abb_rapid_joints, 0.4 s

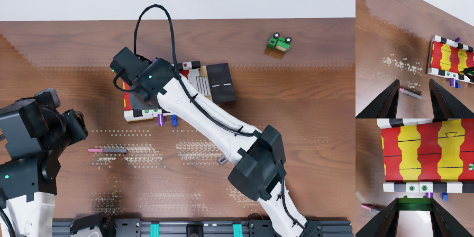R joints 50 132 128 -67 6 42, 358 129 143, 30 17 -94, 11 -98 -14, 39. L joints 14 56 53 -46 7 -12, 271 304 225, 69 6 -72, 32 -92 22, 41. Camera 54 30 794, 35 2 -93, 0 -100 -2
T_ROB_R: MoveAbsJ [49.7,131.7,128.1,-67.4,6.1,42.5], vmax, fine, tool0;
T_ROB_R: g_MoveTo 39.4;
T_ROB_L: MoveAbsJ [13.9,55.5,52.7,-45.5,7.3,-11.7], vmax, fine, tool0;
T_ROB_L: g_MoveTo 41.3;

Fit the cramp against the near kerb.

T_ROB_R: MoveAbsJ [51.3,139.6,138.5,-74.5,9.6,41.2], vmax, fine, tool0;
T_ROB_R: g_MoveTo 0.0;
T_ROB_L: MoveAbsJ [17.1,49.1,46.4,-43.0,1.0,-1.1], vmax, fine, tool0;
T_ROB_L: g_MoveTo 41.5;
